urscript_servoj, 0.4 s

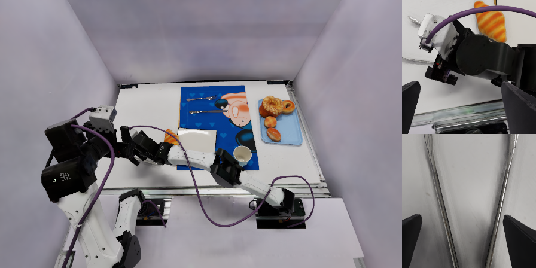R joints 70 156 140 -16 8 7, 252 350 75, 41 75 -52, 87 -49 -2, 84. L joints 21 44 81 -76 24 19, 166 306 335, 80 -13 -58, -16 -99 1, 81. Camera -122 23 863, 51 2 -86, 0 -100 -2
servoj([1.2268, 2.7205, 2.4400, -0.2718, 0.1464, 0.1157]) # right
rq_move(1) # right
servoj([0.3658, 0.7766, 1.4096, -1.3271, 0.4239, 0.3292]) # left
rq_move(12) # left

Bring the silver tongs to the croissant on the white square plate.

servoj([1.2177, 2.7791, 2.4555, -0.2784, 0.1384, 0.0969]) # right
rq_move(0) # right
